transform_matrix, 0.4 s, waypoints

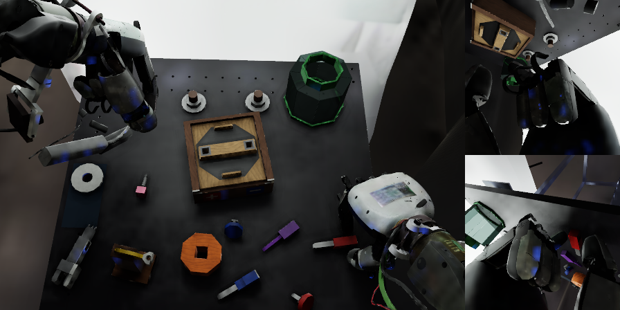R 374 -195 14, -9 66 -75, -99 -13 1, 23, tips 40 95 66, 43 46 71, 23 74 2, 36 73 -13, 47 71 -29. L 501 88 173, -35 -71 -61, 84 6 -55, 23, tips 34 -96 76, 32 -45 78, 25 -73 17, 41 -70 5, 56 -67 -8. Camera 165 -14 701, 46 -1 -89, -2 -100 0
right matrix: 0.090 -0.992 -0.091 0.374 -0.741 -0.128 0.660 -0.195 -0.666 0.009 -0.746 0.014; gripper: 0.023; thumb: 0.040 0.095 0.066; index: 0.043 0.046 0.071; middle: 0.023 0.074 0.002; ring: 0.036 0.073 -0.013; little: 0.047 0.071 -0.029
left matrix: -0.426 0.836 -0.345 0.501 0.701 0.064 -0.711 0.088 -0.572 -0.545 -0.613 0.173; gripper: 0.023; thumb: 0.034 -0.096 0.076; index: 0.032 -0.045 0.078; middle: 0.025 -0.073 0.017; ring: 0.041 -0.070 0.005; little: 0.056 -0.067 -0.008

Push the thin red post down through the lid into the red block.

right matrix: 0.082 -0.994 -0.078 0.374 -0.739 -0.113 0.664 -0.193 -0.669 0.003 -0.743 0.008; gripper: 0.015; thumb: 0.040 0.093 0.065; index: 0.042 0.047 0.071
left matrix: -0.427 0.835 -0.347 0.502 0.702 0.063 -0.710 0.089 -0.571 -0.547 -0.613 0.174; gripper: 0.027
